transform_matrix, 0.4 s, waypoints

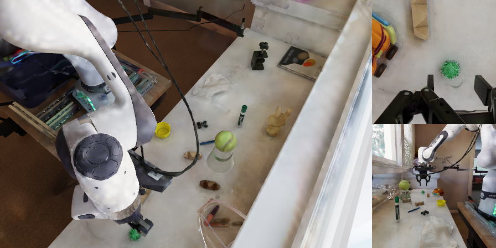R 467 -315 93, -1 -6 -100, 100 0 -1, 58. Camera 665 -355 745, -33 47 -82, 82 57 0
matrix: -0.005 1.000 -0.005 0.467 0.998 0.005 -0.061 -0.315 -0.061 -0.006 -0.998 0.093; gripper: 0.058

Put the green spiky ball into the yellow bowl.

matrix: -0.001 1.000 0.003 0.474 1.000 0.001 -0.002 -0.329 -0.002 0.003 -1.000 0.079
